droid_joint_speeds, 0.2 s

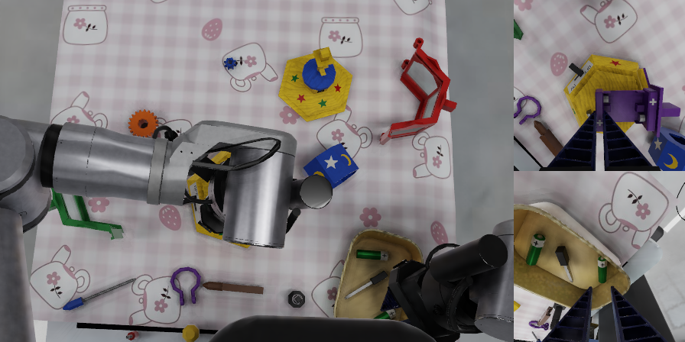R joints -66 -87 92 -141 -75 48 38, 141 -188 60, -13 22 -97, -85 -52 0, 26. L joints -85 36 -79 -110 71 92 -60, 313 62 90, 16 21 -97, 81 -58 1, 10. Camera 162 15 968, 21 1 -98, 3 -100 0

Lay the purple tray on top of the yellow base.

[0.00, 0.00, 0.00, 0.00, 0.00, 0.00, -0.01, 0.75, 0.00, 0.00, 0.00, -0.01, 0.00, 0.00, -0.01, 1.00]
